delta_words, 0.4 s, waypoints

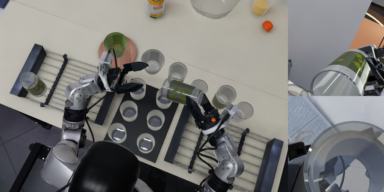R 137 781 243, -52 -29 80, 52 64 57, 56. L -7 765 299, 91 -41 1, -19 -44 -88, 81. Camera 1020, 0 95 30, 100 0 0

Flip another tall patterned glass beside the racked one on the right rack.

R right 114 down 62 near 55 tipnear 15 cw 5 tipright 24 close 41 L right 27 down 22 away 15 tipaway 6 ccw 7 tipleft 27 open 1
